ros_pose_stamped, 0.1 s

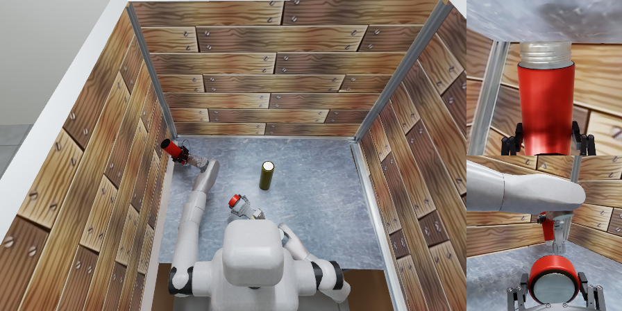R 384 43 142, 66 75 9, 73 -66 14, 68. L 699 376 145, 59 72 -37, -81 53 -25, 66. Camera -104 47 1302, 56 0 -83, -3 -100 -2
right_pose: {position: {x: 0.3840, y: 0.0432, z: 0.1421}, orientation: {x: -0.593, y: -0.321, z: -0.693, w: 0.255}}
right_gripper: {position: 0.0678}
left_pose: {position: {x: 0.6994, y: 0.3760, z: 0.1449}, orientation: {x: -0.452, y: 0.694, z: 0.169, w: 0.535}}
left_gripper: {position: 0.0657}

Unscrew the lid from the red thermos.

right_pose: {position: {x: 0.3840, y: 0.0430, z: 0.1418}, orientation: {x: -0.594, y: -0.321, z: -0.692, w: 0.255}}
right_gripper: {position: 0.0424}
left_pose: {position: {x: 0.6979, y: 0.3775, z: 0.1449}, orientation: {x: -0.451, y: 0.693, z: 0.174, w: 0.535}}
left_gripper: {position: 0.0424}
